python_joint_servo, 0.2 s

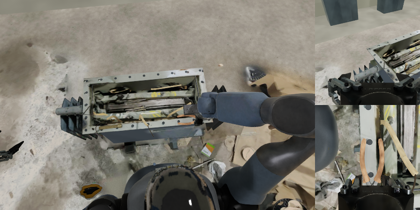R joints -89 -72 42 126 86 -22 -19, 350 -192 664, 10 0 -99, 99 -6 10, 45. L joints 144 -33 -137 -91 -49 34 80, 300 569 909, 70 -39 -60, -49 -87 0, 103. Camera 85 34 1658, 34 -4 -94, -12 -99 0
right.servo_j([-1.549, -1.253, 0.741, 2.202, 1.496, -0.376, -0.331])
right.gripper.move(0.045)
left.servo_j([2.515, -0.581, -2.398, -1.595, -0.856, 0.590, 1.392])
left.gripper.move(0.103)

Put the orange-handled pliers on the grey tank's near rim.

right.servo_j([-1.559, -1.253, 0.741, 2.207, 1.498, -0.375, -0.316])
right.gripper.move(0.058)
